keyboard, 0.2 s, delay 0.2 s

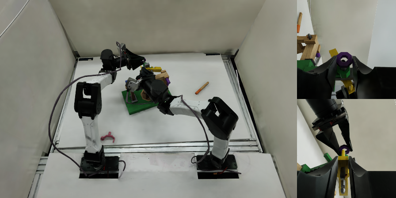R -53 678 596, -56 -8 82, 38 -91 17, 18. L -56 694 686, 93 -2 37, -3 -100 2, 28. Camera 964, -2 85 53, 100 3 0

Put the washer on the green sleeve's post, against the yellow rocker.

R> x18 L> d1 f1 s2 x28
